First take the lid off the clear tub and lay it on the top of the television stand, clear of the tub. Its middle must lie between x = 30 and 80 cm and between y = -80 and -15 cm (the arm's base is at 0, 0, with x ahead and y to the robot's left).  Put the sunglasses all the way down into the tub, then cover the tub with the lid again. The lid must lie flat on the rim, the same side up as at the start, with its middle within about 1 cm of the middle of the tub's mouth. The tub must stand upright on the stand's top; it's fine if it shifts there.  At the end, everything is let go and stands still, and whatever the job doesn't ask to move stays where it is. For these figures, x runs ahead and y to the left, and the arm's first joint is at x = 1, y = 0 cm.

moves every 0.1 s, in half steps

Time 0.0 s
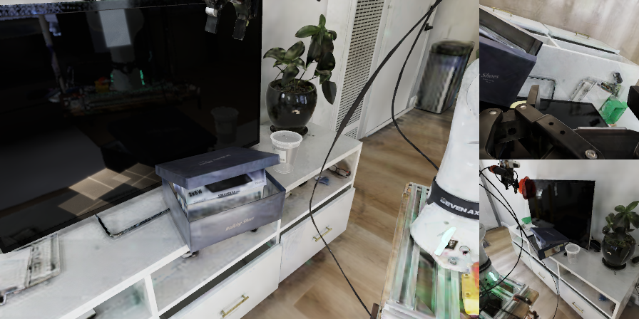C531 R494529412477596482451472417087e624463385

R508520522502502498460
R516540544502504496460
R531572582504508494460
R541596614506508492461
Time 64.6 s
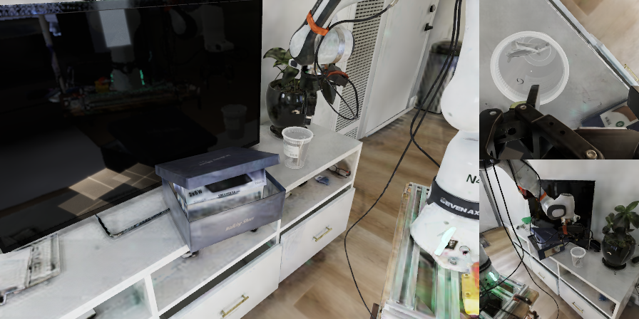C531 R558616515497600501494500400087e594477429

R520482478498498494500
R518488482498496494500
R516490486498496494500
R514488488498496494500
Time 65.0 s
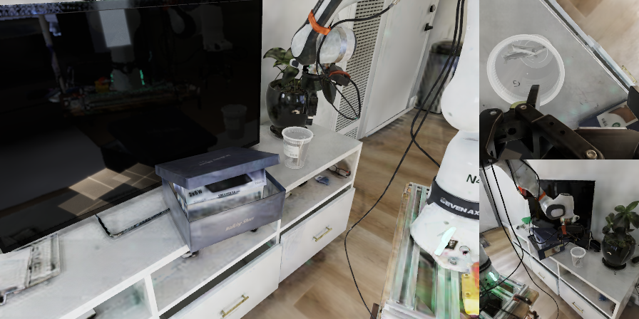C531 R559615514498600500494500400087e594476428

R512486490
R506488492
R504492494
R502496496
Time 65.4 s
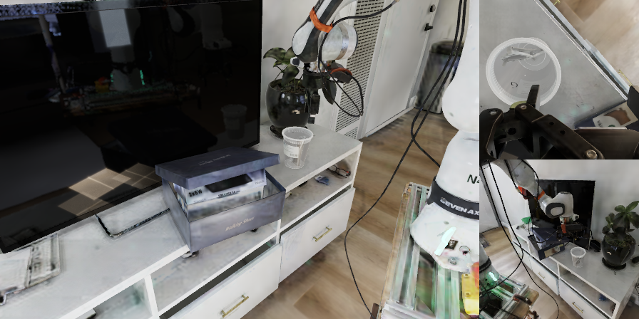C531 R560614513500600499496499400087e595475427

R500502498
hold
R498504502
R498502504
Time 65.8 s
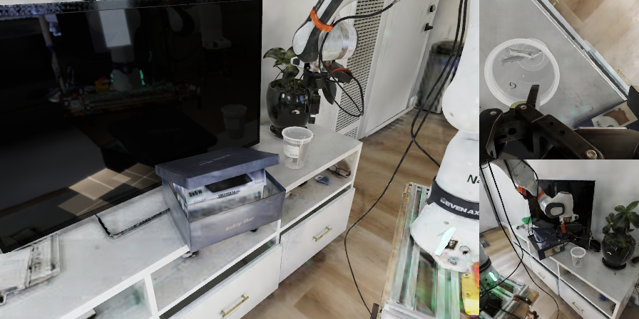C531 R560613512500600499496499400087e595475426

R498502504
R498502504
R498502504
R498502504
R498502504
R498502504
R498502504
R498502504
R498502504
R498502504
R498502504
R498504502
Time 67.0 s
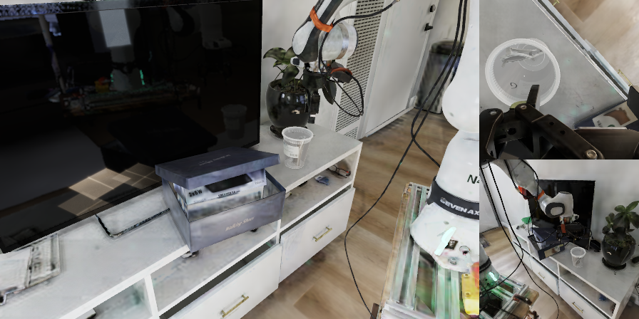C531 R560613512500600499495499400087e595475426

hold
hold
hold
hold
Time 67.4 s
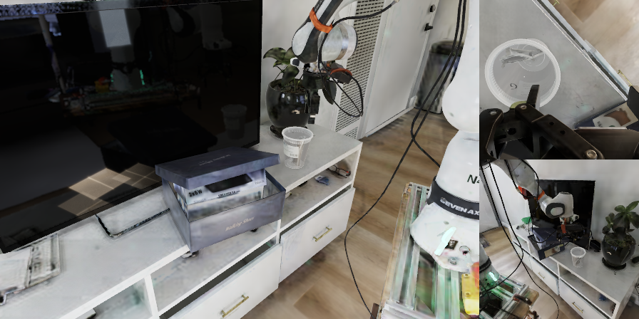C531 R560614513500600499495499400087e595475427

hold
hold
hold
hold
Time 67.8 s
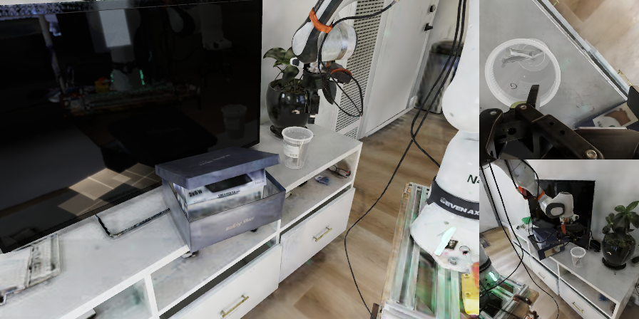C531 R560614513500600499495499400087e594475427

hold
hold
hold
hold
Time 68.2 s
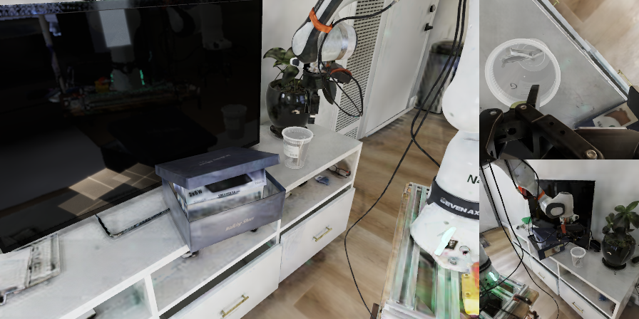C531 R560614513500600499495499400087e594475427

done
